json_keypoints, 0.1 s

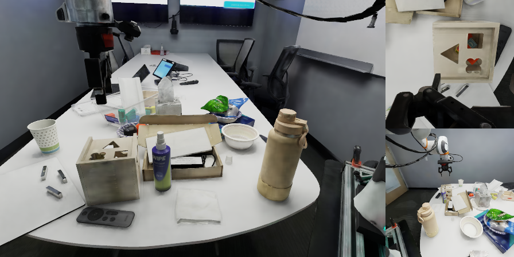R 653 281 280, 0 0 -100, -73 68 0, 87. Camera 189 562 449, 51 -74 -45, -82 -58 2
{"arm": {"points": [652.5, 280.8, 400.4, 692.0, 244.5, 280.4, 613.2, 317.5, 280.4]}}

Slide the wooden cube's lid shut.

{"done": true}
